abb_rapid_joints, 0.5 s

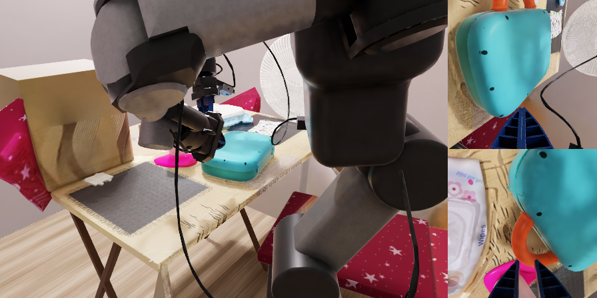R joints -42 -79 55 -70 64 -73 -140, 308 -381 97, -16 38 -91, -62 68 39, 17. L joints -77 31 -100 -87 -22 -26 -77, 224 -163 125, -32 -80 -51, -19 -47 86, 0. Camera 109 638 459, 13 -91 -40, -99 -14 0
T_ROB_R: MoveAbsJ [-41.6,-78.9,55.1,-70.4,64.0,-73.3,-140.0], vmax, fine, tool0;
T_ROB_R: g_MoveTo 16.9;
T_ROB_L: MoveAbsJ [-77.2,31.0,-99.6,-87.4,-22.0,-25.7,-77.1], vmax, fine, tool0;
T_ROB_L: g_MoveTo 0.0;

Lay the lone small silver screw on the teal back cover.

T_ROB_R: MoveAbsJ [-30.2,-83.8,50.6,-71.3,52.9,-69.2,-128.4], vmax, fine, tool0;
T_ROB_R: g_MoveTo 16.0;
